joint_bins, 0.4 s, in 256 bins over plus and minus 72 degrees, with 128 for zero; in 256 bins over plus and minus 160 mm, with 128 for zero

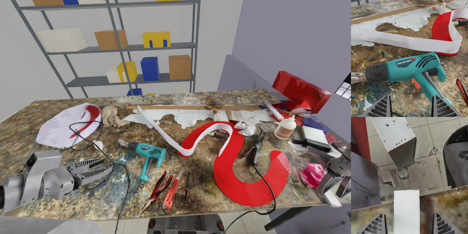R joints 46 -73 -156 -70 -86 66 -17, 145 -589 33, -21 3 -98, 12 99 1, 57. L joints 152 31 -58 -141 -42 16 -39, 162 326 182, 68 -46 -58, -56 -83 0, 50. Base. Camera -103 25 629, 79 5 -62, 4 -100 -3

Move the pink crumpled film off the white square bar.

123 129 129 129 130 124 129 116 128 128 128 128 128 128 128 109 128 128 128
